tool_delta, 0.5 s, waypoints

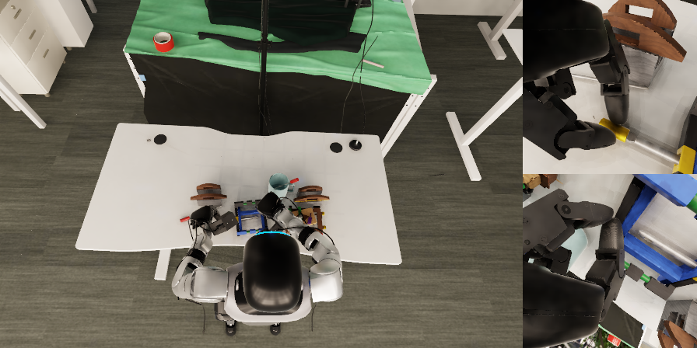R 51 1107 452, 10 98 19, -86 -1 51, 0, tips 5 81 126, 4 88 122, -44 44 62. L -139 1116 420, 31 95 4, 15 -1 -99, 10, tips 18 -73 127, 18 -85 129, -33 -36 59. Camera 1129, 2 87 50, 100 -2 0

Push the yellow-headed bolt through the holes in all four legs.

R504493505503501500500t500500500i500500500 L506499502500500500490t500500500i500500500
